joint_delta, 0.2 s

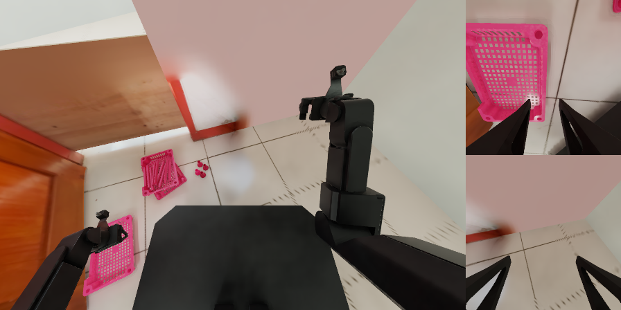R joints -17 11 -3 -111 -5 2 72, 607 -273 456, 83 -9 -55, -2 -99 14, 99. L joints -32 -30 22 79 40 -3 -62, 192 507 106, 0 0 -100, 42 -91 0, 43. Torso joints 322. Base. Camera 220 25 769, 50 0 -87, 0 -100 0

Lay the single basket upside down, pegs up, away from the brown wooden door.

L504503500476500491523501
